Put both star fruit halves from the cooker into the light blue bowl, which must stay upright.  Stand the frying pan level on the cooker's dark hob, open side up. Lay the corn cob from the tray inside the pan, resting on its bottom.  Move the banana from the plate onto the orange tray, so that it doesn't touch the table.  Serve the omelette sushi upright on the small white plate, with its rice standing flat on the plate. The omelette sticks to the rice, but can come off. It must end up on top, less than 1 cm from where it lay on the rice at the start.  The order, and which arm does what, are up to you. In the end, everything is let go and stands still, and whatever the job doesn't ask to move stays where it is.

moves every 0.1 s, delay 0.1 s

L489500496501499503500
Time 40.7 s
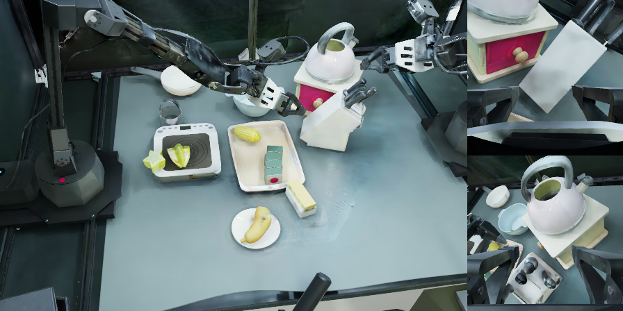C547 R578650460440557556420463453063 L541673452583552520458533584062

L478499492501499507500
L459495483502498512500
L446490476503498515500
L436490471503499517500
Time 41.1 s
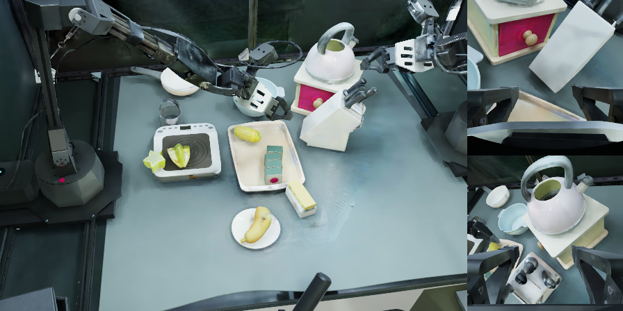C547 R578650460440557556420463453063 L528675448574563524452525584062

L431492470503499518500
L428493469500499518500
L427495469499500518500
L427496469499502515500
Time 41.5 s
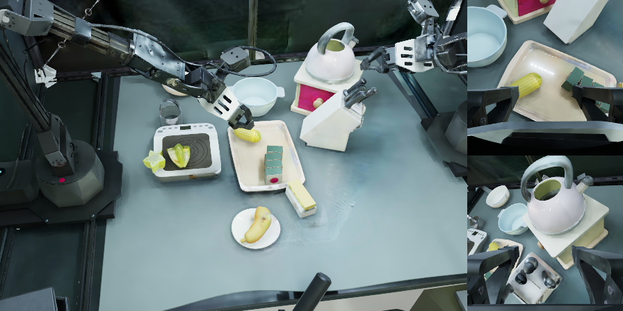C547 R578650460440557556420463453063 L503672438558577526447511584062

L426498470498503513500
L427501469498504511500
L427503470497505510500
L432509471495506515500
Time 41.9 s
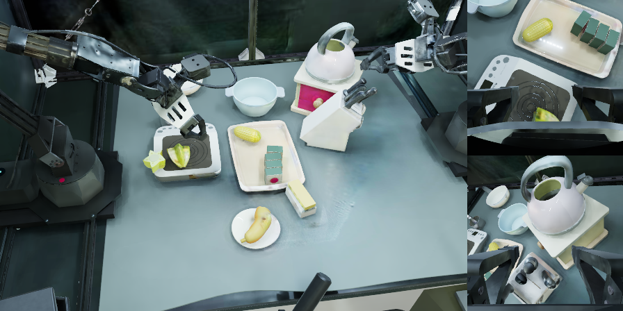C547 R578650460440557556420463453063 L474671426546586521451505587062

L437514474494506521500
L456514482494504521500
L472512488495502519500
L488508494497501512500
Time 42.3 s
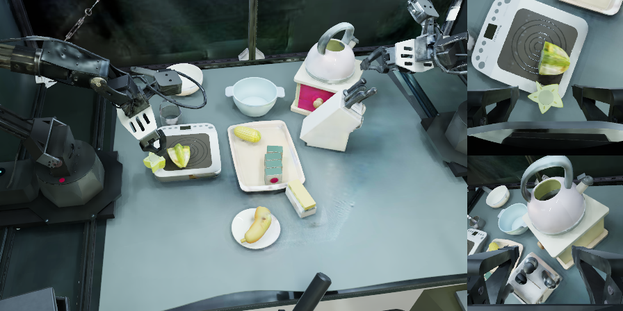C547 R578650460440557556420463453063 L459676420527595514454500589062

L497502498498500506500
L502499499
L503498500
L504498500
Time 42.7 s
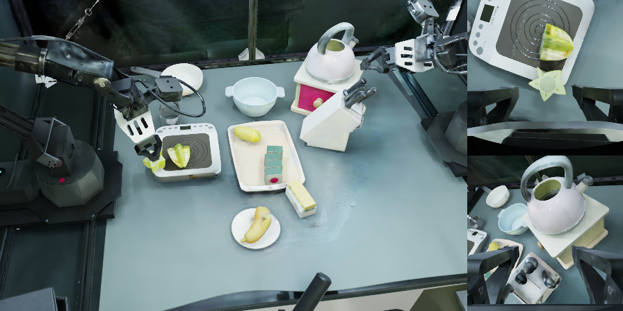C547 R578650460440557556420463453063 L458676420524596513454500589062

L504498501
L503499501
hold
hold
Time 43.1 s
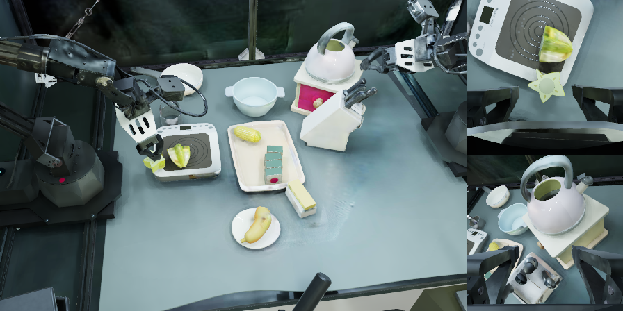C547 R578650460440557556420463453063 L459676420524596513454500589062

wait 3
L498509500
L496517500
L494525500
L494528501
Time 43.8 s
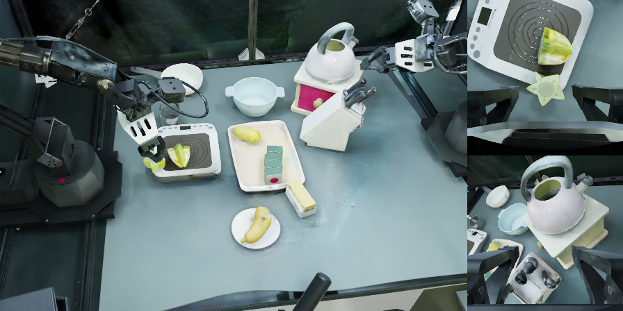C547 R578650460440557556420463453063 L460680420525596513455500589062

L495525501
L496520501
L498514500
L498511500
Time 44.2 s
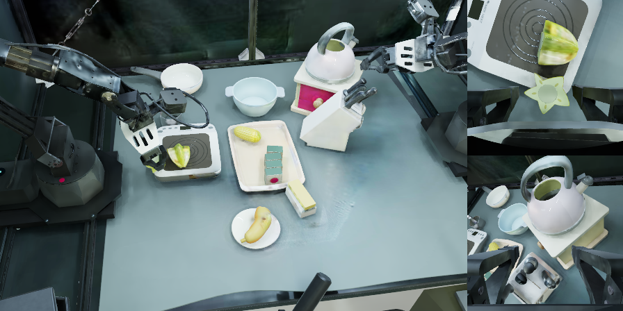C547 R578650460440557556420463453063 L460685420525596513455500589062

L497508500
L495505500
L494504500
L494504500
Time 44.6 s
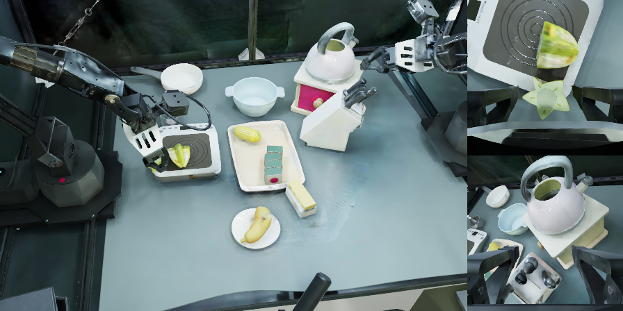C547 R578650460440557556420463453063 L461686420525596513455500589062

L494504499
L496503499
L498501499
hold
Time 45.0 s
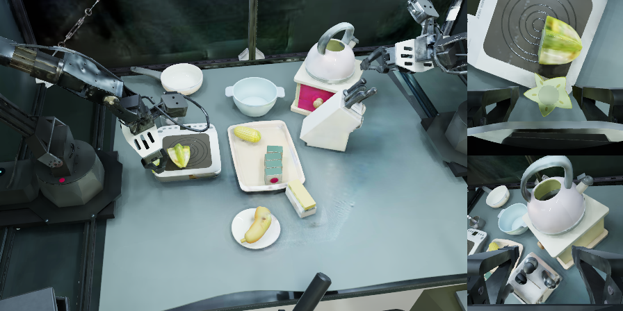C547 R578650460440557556420463453063 L460687420524596513454500589062

hold
hold
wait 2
L500500500501501500460
L500500500501501500460
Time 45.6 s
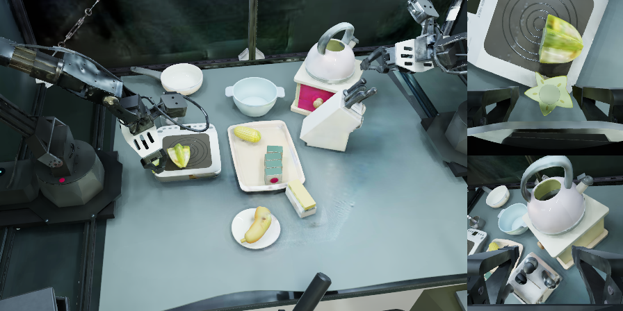C547 R578650460440557556420463453063 L459687421524596513454499589049

L500500500500501500460
L500500500500500500460
L500500500500500500460
L501500500500500500460
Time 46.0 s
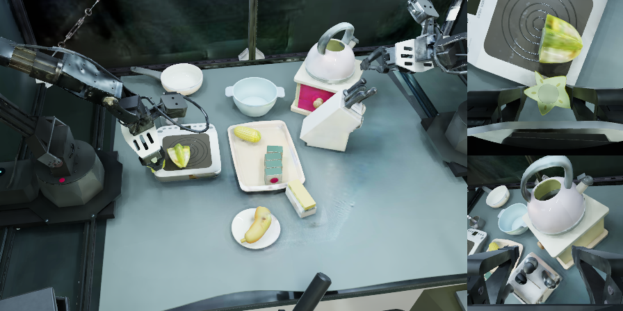C547 R578650460440557556420463453063 L460687420524596513455499589043

L501490500
L502479501
L508458504500498499490
L512444508500497498490
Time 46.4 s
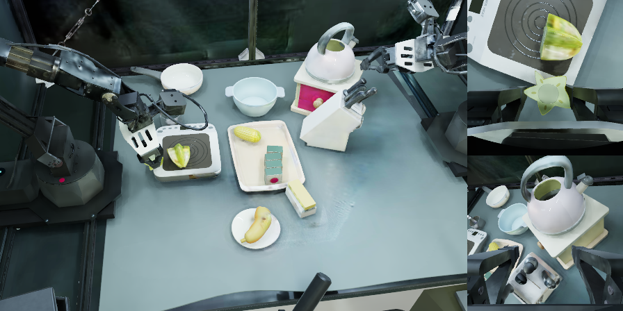C547 R578650460440557556420463453063 L459682420522597513454498589042

L522441521500495498490
L531445533500494498490
L542464545501493499490
L549482551501494499490
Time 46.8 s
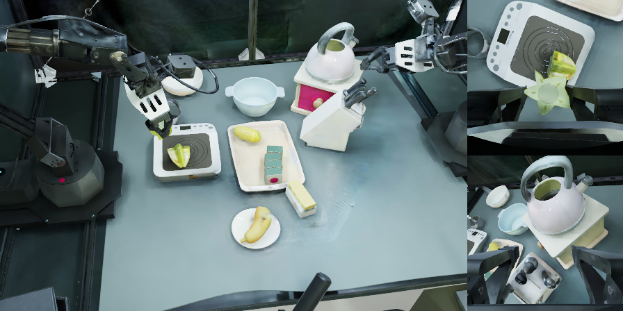C547 R579650460440557556420463453063 L468664430522596515449499586042

L553497554500495499490
L554504556500496498490
L554509556501496498490
L555510556501496497490
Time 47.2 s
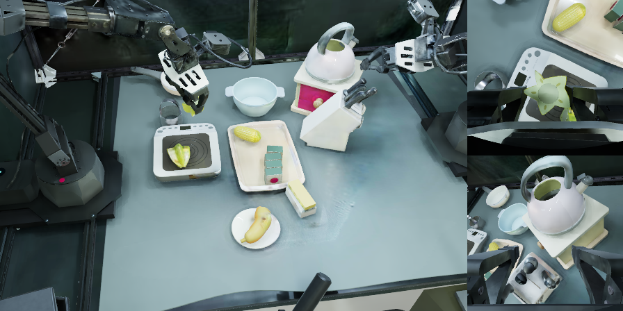C547 R579650460440557556420463453063 L485667448520597515445498584042

L555509556502496497490
L554508557502496497490
L553509557502497497490
L553509557501497497490
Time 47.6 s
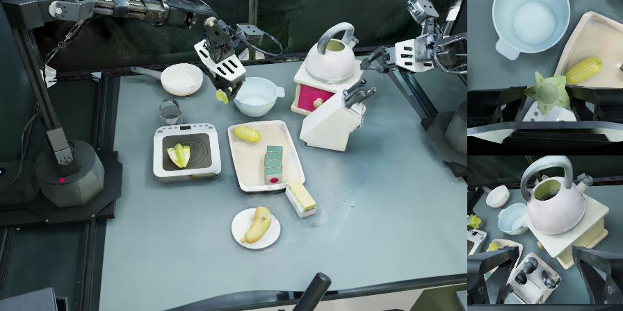C547 R579650460440557556420463453063 L503674466519597516442498582042

L549510553501497497490
L544509549502496497490
L533505537502497497490
L524502528502497497490
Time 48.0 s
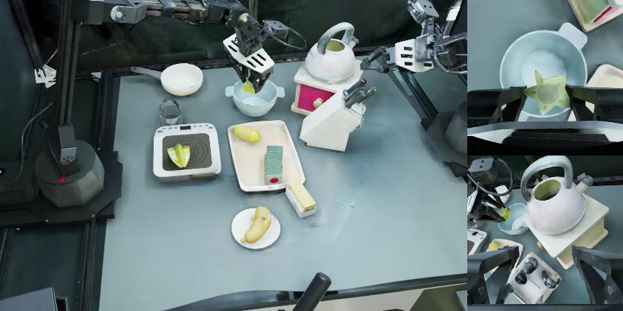C547 R579650460440557556420463453063 L517681481519597516440499580042

L514494518502498497490
L507490511502498497490
L504486507502499497490
L504486507502499497490
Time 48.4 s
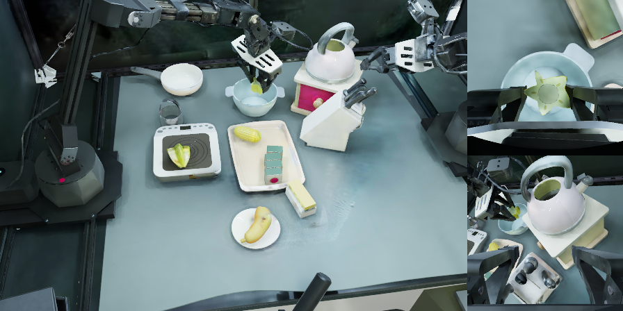C547 R579650460440557556420463453063 L520684484518597516439499579042

L504486507502499497490
L503486507502499497490
L502488506502499498490
L501491504
